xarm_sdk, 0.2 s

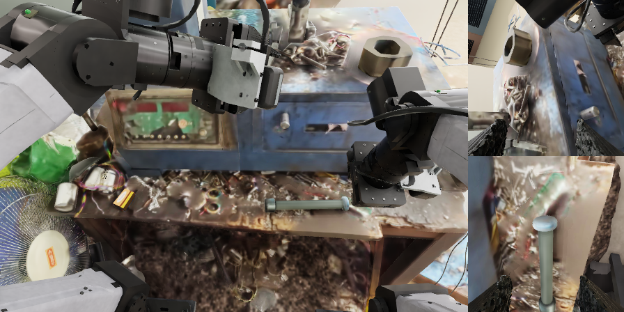R 217 -178 106, 27 6 -96, -96 -2 -27, 49. L 240 -9 331, 43 -78 -44, -54 17 -82, 52. Camera -97 -4 564, 64 9 -76, 8 -100 -5
right.set_servo_cartesian([217.5, -177.9, 106.4, -164.1, 3.2, -87.8])
right.set_gripper_position(441)
left.set_servo_cartesian([239.9, -9.2, 331.3, -118.4, -20.6, -140.2])
left.set_gripper_position(468)

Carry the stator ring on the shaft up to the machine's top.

right.set_servo_cartesian([199.0, -184.5, 109.6, -168.1, 1.7, -86.4])
right.set_gripper_position(443)
left.set_servo_cartesian([239.8, -9.3, 331.2, -118.4, -20.6, -140.3])
left.set_gripper_position(472)
